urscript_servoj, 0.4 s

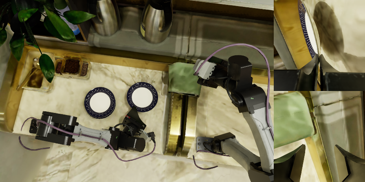R joints 22 64 69 -47 -12 -55, 289 -277 252, 60 46 -66, 80 -28 53, 58. L joints -94 114 59 1 -56 41, 124 6 51, 80 -39 -45, -40 20 -89, 3. Camera -42 -21 1087, 24 3 -97, 11 -99 0
servoj([0.3846, 1.1232, 1.2057, -0.8166, -0.2033, -0.9604]) # right
rq_move(84) # right
servoj([-1.6477, 1.9952, 1.0278, 0.0224, -0.9801, 0.7241]) # left
rq_move(245) # left

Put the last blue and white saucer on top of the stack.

servoj([0.4831, 1.0469, 1.0843, -0.6431, -0.2470, -1.1220]) # right
rq_move(85) # right
servoj([-1.6751, 1.7989, 1.0760, -0.4562, -1.0012, 0.4612]) # left
rq_move(255) # left
